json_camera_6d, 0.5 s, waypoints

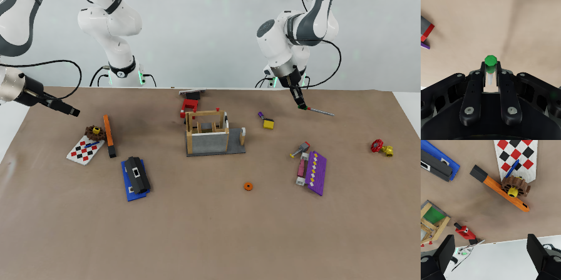R -440 -94 858, 42 28 87, -81 -32 49, 88. L 361 -141 1071, 53 66 53, 8 -66 74, 17. Camera 853, 3 -60 -80
{"right": {"position": [-0.440, -0.094, 0.858], "rotation": [-0.417, 0.904, -0.091, -0.808, -0.323, 0.492], "gripper": 0.088}, "left": {"position": [0.361, -0.141, 1.071], "rotation": [-0.845, 0.348, 0.406, 0.084, -0.663, 0.744], "gripper": 0.017}}

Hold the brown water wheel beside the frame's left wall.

{"right": {"position": [-0.452, -0.058, 0.929], "rotation": [-0.486, 0.863, 0.136, -0.672, -0.469, 0.573], "gripper": 0.088}, "left": {"position": [0.363, -0.155, 1.060], "rotation": [-0.899, 0.410, 0.154, -0.125, -0.576, 0.808], "gripper": 0.000}}
